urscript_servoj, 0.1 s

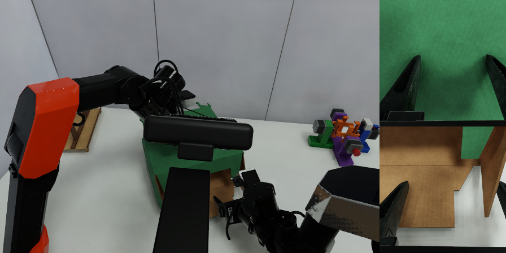R joints 54 102 -12 -62 -25 13, 256 -100 37, 81 38 -45, 43 -90 -1, 93. L joints -38 113 -107 50 -1 4, 344 63 137, 36 -32 -87, -66 -75 0, 69. Camera -154 -37 593, 77 10 -63, 13 -99 0
servoj([0.9465, 1.7794, -0.2086, -1.0907, -0.4386, 0.2183]) # right
rq_move(2) # right
servoj([-0.6706, 1.9684, -1.8607, 0.8800, -0.0198, 0.0729]) # left
rq_move(68) # left

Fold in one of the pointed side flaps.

servoj([1.0377, 1.8318, -0.3197, -1.0110, -0.5044, 0.2614]) # right
rq_move(1) # right
servoj([-0.6661, 1.9760, -1.8353, 0.9137, -0.0087, 0.0820]) # left
rq_move(66) # left
